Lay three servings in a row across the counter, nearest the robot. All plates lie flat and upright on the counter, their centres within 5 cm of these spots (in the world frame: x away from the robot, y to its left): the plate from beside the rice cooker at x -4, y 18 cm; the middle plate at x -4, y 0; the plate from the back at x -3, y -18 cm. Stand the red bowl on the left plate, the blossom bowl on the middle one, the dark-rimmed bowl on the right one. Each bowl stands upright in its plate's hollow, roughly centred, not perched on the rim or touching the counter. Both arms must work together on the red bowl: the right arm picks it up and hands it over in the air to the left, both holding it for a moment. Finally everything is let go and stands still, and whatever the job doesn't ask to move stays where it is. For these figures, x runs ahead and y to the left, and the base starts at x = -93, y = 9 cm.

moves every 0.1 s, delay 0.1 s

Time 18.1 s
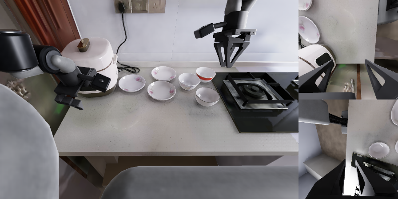C545 R556559343500590456488543589026e563484279 L442581334503598521481521404089e414503242

R483560485494487508500e532525520
R479557486497487510500e534529518
R477552488501487512500e536531515
R477545494505488513500e536534512
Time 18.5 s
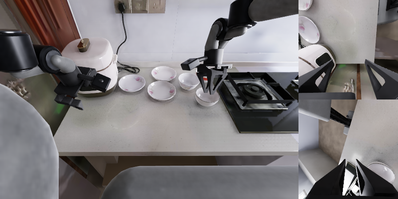C545 R548581338500587451464546581026e575494286 L442581334503598521481521404089e414503242

R477537499508488513500e536536508
R479530506512490513500e535537504
R482523512515493512500e534536500
R489516518518495511500e532535496
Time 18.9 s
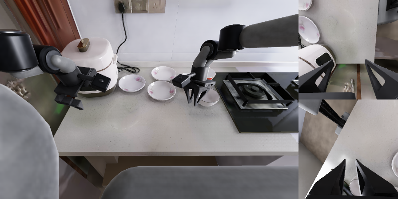C545 R537594339492593464442525577026e589507289 L442581334503598521481521404089e414503242

R495509524520497510500e530533492
R502504527520499508500e527530490
R507501527520500505500e524527488
R511499526519500504500e521524487
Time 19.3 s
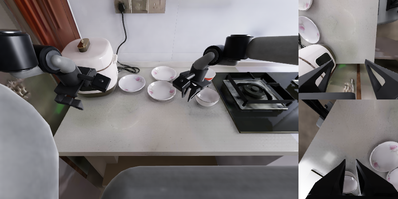C545 R534596349481598491435495576026e600520287 L442581334503598521481521404089e414503242

R512497523518501503500e518520487
R514496520516501501500e515515488
R512495515513501500500e511511490
R510495513510501500500e508508492
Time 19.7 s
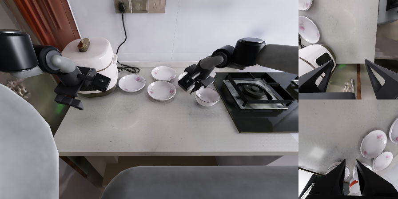C545 R538594359478597515435474572026e607528283 L442581334503598521481521404089e414503242

R507497508506501500500e505504495
R503499503e502501498
R500498502
R500497502
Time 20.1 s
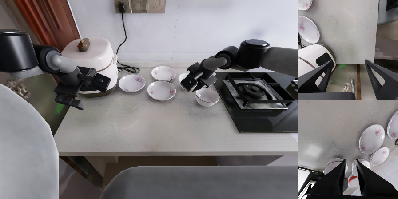C545 R541594361479595521435470570026e608530281 L442581334503598521481521404089e414503242

R500497502
R500497502
R500497503
R501498502
R501498502
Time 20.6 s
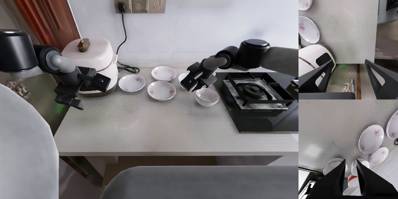C545 R540593361479595522435470570026e609530281 L442581334503598521481521404089e414503242

hold
hold
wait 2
R495504502503501503500 L506504508503499499460
R489508504507502506500 L513509516505498499460
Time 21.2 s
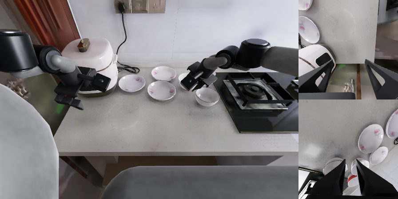C545 R540593362478595523436468570026e609530281 L442581334503598521481521404082e414503243

R485514502508502507500 L520514524507497499460
R484518501508502508500 L524515527508497499472
R485518500506501507500 L521513523508498499488
R484518501505501506500 L520513523508497499500
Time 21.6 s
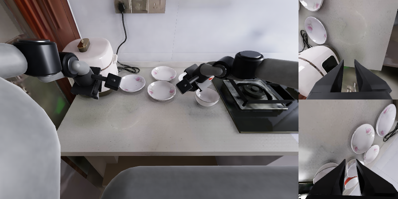C545 R536597365470588537443453567026e609534280 L449586343504595530486531406027e413508252

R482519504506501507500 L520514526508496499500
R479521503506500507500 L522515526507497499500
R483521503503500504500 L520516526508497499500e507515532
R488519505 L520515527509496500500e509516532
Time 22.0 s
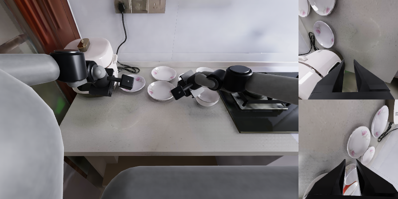C545 R530603367463581545448442563026e608541281 L457591353503592540491540409026e413515263

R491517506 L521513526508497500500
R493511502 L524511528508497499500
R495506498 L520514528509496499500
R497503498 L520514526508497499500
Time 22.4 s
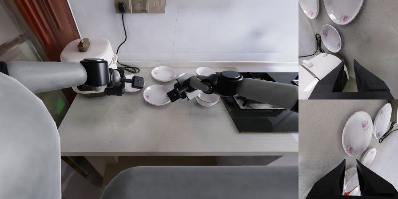C545 R527607369463581546449441563026e606545284 L465597363501587550496550413026e416522275

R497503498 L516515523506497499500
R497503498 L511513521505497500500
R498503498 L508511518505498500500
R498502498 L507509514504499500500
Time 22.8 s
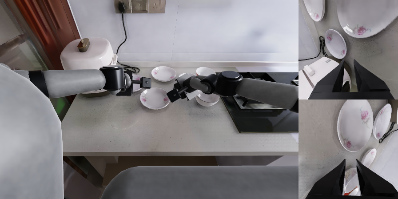C545 R527607369463581546449441563026e606545284 L472603371500583556500556417026e420531283

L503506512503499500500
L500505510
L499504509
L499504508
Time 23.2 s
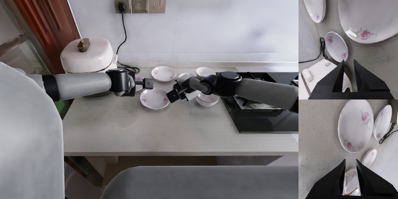C545 R527608369463581545449441563026e606545284 L473607375500582557501557418026e422535286

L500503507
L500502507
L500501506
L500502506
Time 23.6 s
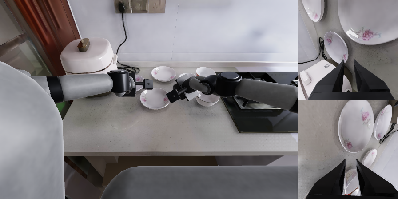C545 R527608369463581545449441563026e606545284 L473609376499582557501557418026e423537287

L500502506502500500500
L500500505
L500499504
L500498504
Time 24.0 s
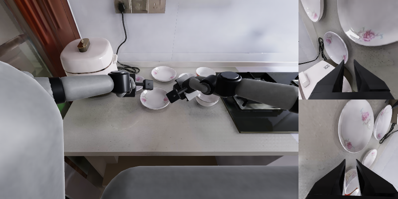C545 R527608369463581545449441563026e606545284 L473610377500582558501558418026e424538288

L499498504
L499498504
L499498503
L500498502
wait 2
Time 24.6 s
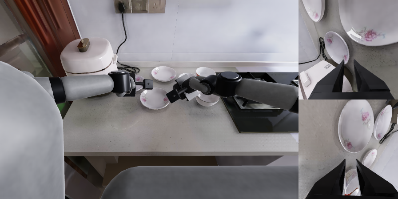C545 R527608369463581545449441563026e606545284 L473609378499581559501559419026e424538288

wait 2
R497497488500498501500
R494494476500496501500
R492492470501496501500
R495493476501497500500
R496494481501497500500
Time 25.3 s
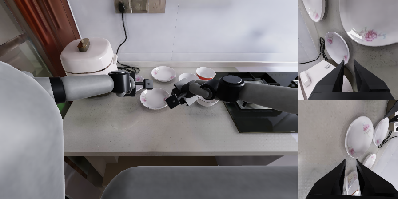C545 R523607360460581543446441561026e608543281 L473609378499581559501559419026e424538288

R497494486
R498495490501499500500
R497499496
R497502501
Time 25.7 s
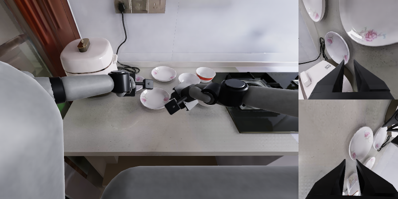C545 R522607354459581542445441559026e609542279 L473609378499581559501559419026e424538288

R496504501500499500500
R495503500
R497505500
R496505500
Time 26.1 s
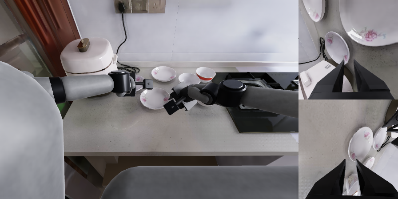C545 R521607355459581543444441558026e608543280 L473609378499581559501559419026e424538288

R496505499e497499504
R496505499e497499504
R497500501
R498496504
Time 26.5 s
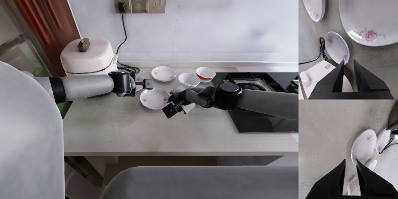C545 R519611353459582541443442558026e608543281 L473609378499581559501559419026e424538288

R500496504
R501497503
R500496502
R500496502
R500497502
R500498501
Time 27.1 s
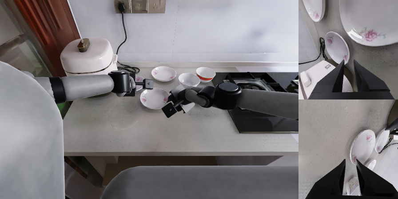C545 R519610354458581541443441558026e607544281 L473609378499581559501559419026e424538288

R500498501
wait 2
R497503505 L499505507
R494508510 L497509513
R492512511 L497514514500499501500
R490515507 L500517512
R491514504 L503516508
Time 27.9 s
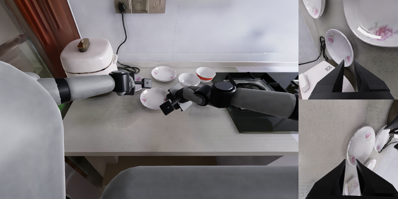C545 R518612358459581542445441558026e605546284 L471612383498580560501560420026e426541290

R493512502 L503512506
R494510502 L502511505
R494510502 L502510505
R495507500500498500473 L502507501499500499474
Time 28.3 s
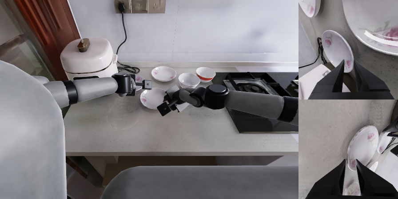C545 R516616360459581542445441559026e603550286 L471617387498580560501560420026e428544292

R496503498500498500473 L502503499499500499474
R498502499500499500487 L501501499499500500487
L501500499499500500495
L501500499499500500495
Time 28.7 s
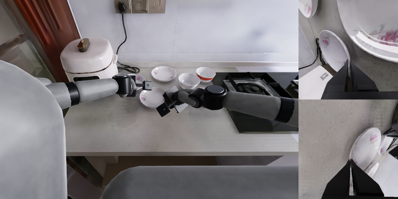C545 R515617360459581542444441559002e602551286 L472619387498580559501559420005e429545292

L500500499499500500495
L507492498
L513483497
L511471492501501500495
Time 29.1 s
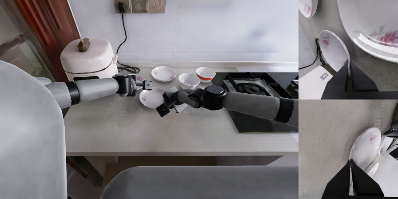C545 R515618360459581542444441558002e602551286 L472617387498581559501559419005e429544292

L508464486501503499495
L498469487
R501493499 L488481479500500501495
R502486498500499500498 L491489468500502501495
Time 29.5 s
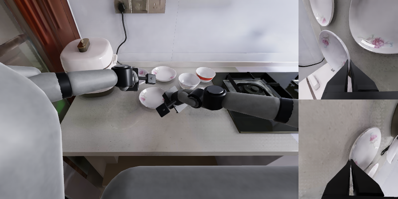C545 R514618360458581542444441558002e602551286 L476606382501580560500560420005e426537290

R504482497 L493491463500504500495
R509481491501497500498 L490491466501503501495
R515485484500495499498 L489494466501502501495
R519490480500495499498 L492494466502503500495
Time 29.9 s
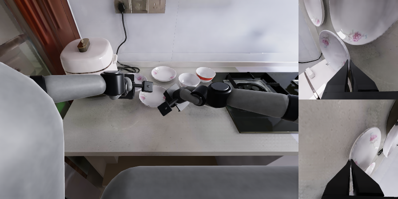C545 R516613358457581540442441556002e604547284 L473604368503581558495558419005e419532282

R513493488 L494496478
R512498484500496500498 L493499478501501500495
R515502478499494500498 L496500472501503500495
R519502473499493500498 L496502463501504500495
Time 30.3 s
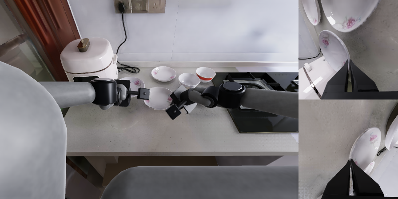C545 R521611352454580538438441552002e609542279 L470604357505581559493559420005e415528274

R515501485500497500498 L494502477
R510499489500498500498 L496502483502502500495
R506499489500497500498 L499504482502503499495e499489490
R505499488500497500498 L499508477500503499495e500488490
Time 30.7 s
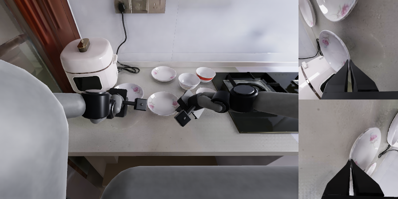C545 R526612346452581535436441548002e612538275 L469607347506581559490559420005e413525268

R507500491 L496505484
R504498493500498500498 L494498495504501501495
R501498494 L497501493
R501498497 L499503492
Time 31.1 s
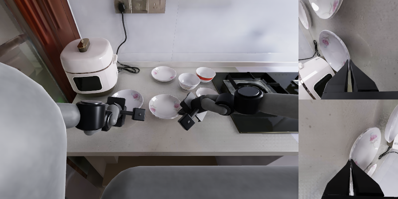C545 R528612343452581533434441547002e613536273 L467610340507581558488559420005e413522265

R502498499 L501502494
R501498499 L502501494e503493500
R501498499 L503501494500502499496e504492501
R501497499 L501498499
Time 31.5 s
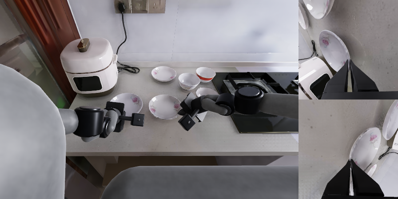C545 R528612343452581533434441547002e613536273 L467613336508582557488558419005e413521264

R500498499 L500496502
R499498499 L500500498
R499499499 L500500498
Re498494501
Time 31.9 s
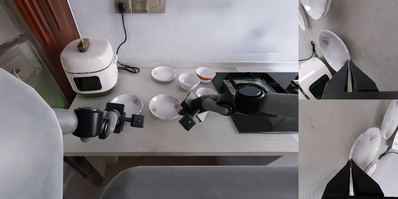C545 R529612343452581533434441547002e613535272 L467612336509581558487558420005e413520264

Re498494501
R501499503 L501498500
R502500503 L501498500
hold
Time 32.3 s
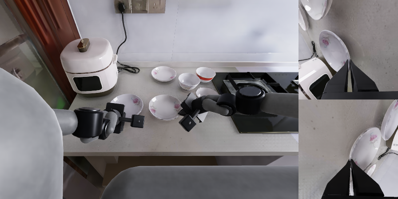C545 R529612342452581533433441546002e613534272 L467612336509581558487559420005e413520264

hold
hold
hold
hold
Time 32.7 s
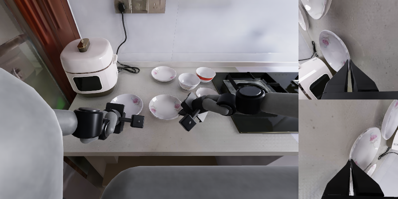C545 R529612342452581533433441546002e613534273 L467612336509581559487559420005e413520264

hold
hold
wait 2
R499505500 L500505500
R499510500 L500511500
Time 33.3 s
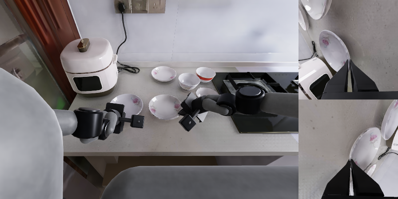C545 R528612342451581533434441546002e612534273 L467612336509580559487559421005e413521264

R500511500 L500512500
R501511499 L500510500
R501508499 L501507500
R500507499 L500505501
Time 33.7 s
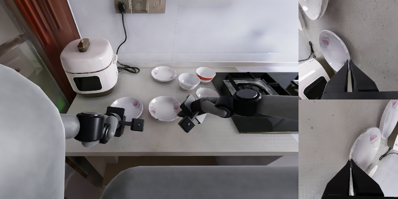C545 R528615342451581533434441546002e612536274 L467617335509581558487559420005e413523266

R500504500501500500522 L500502501501500500519
R501503500501500500522 L499501501501500501519
R502502500500500500516 L499501501500500501515e503497504
R502503499 Le503497504
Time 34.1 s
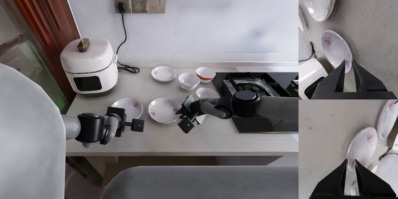C545 R528616343450580534434440545022e612536274 L467617336509580560486560421022e413524266

R502503499
R502503499
R501502499
R508491495 L499490492
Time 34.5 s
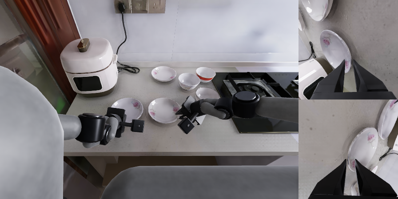C545 R528616342450580533434440546022e612536273 L467618335509580559486560421022e414523266

R514481491 L497480485
R524474494498504498515 L505473494
R527473498496508497515 L511473508
R528480504495510495508 L518478522
